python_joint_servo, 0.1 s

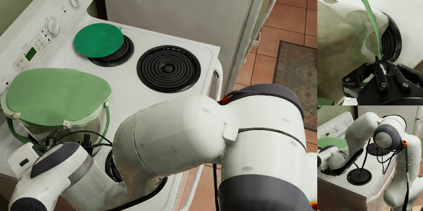R joints 24 6 34 -129 -76 134 46, 421 438 86, 75 -4 -66, -61 37 -70, 17. Camera -76 288 911, 56 -18 -81, -29 -96 2
arm.servo_j([0.419, 0.104, 0.600, -2.260, -1.319, 2.336, 0.794])
arm.gripper.move(0.017)

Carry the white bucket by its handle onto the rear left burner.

arm.servo_j([0.447, 0.162, 0.604, -2.247, -1.437, 2.254, 0.865])
arm.gripper.move(0.000)
